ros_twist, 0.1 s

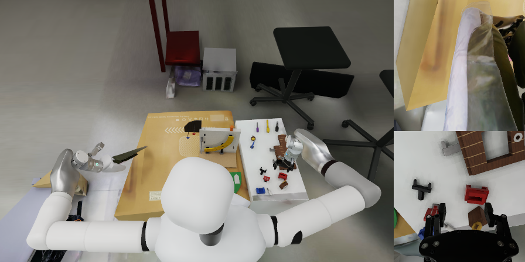R 379 -422 80, 2 1 -100, -29 -96 -1, 59. L 384 417 113, 19 -48 -86, 19 -84 51, 70. Camera -160 33 1250, 56 -1 -83, -4 -100 -1

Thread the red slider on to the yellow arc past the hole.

right_twist: {linear: {x: -0.020, y: -0.027, z: -0.017}, angular: {x: -0.06, y: 0.03, z: -0.21}}
right_gripper: {position: 0.063}
left_twist: {linear: {x: 0.000, y: 0.000, z: 0.000}, angular: {x: 0.00, y: 0.00, z: 0.00}}
left_gripper: {position: 0.070}
